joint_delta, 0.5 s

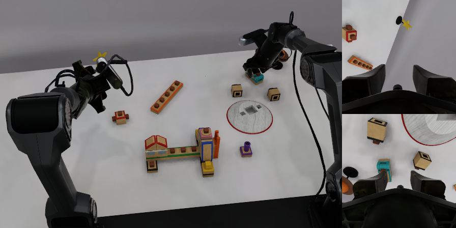R joints 0 141 -112 10 49 -24, 550 -249 93, 31 11 -94, -36 93 -1, 43. L joints -4 88 -38 32 -17 37, 404 259 237, 84 -19 -51, 54 37 76, 44. Camera -489 151 1047, 68 -7 -73, -11 -99 0

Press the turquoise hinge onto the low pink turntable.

R464586360517563445501 L500500500500500500501
